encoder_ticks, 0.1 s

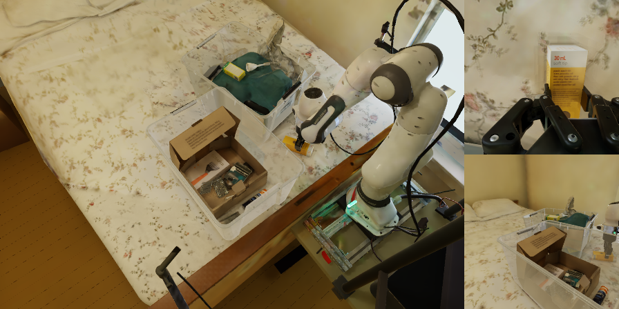R joints -5 10 9 -159 -6 165 -19, 361 35 -27, -6 0 -100, -49 87 3, 41. Camera -135 754 1262, 42 -29 -86, -56 -83 0
1986,2164,2149,243,1974,3925,1835,41

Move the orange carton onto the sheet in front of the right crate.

1997,2167,2127,247,1942,3936,1856,40
